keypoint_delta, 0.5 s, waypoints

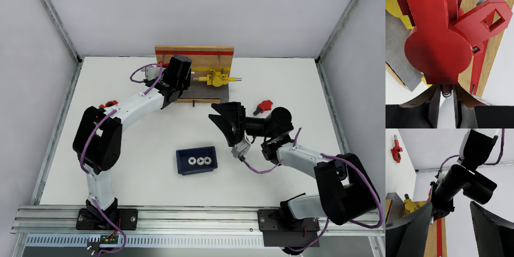R 65 681 443, -99 -8 6, 8 -100 2, 55. L -22 748 669, 1 51 86, 9 -85 51, 17. Camera 938, 0 87 50, 100 0 0

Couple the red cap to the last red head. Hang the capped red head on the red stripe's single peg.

R500500500500496500500505500 L502501505496513491499485508
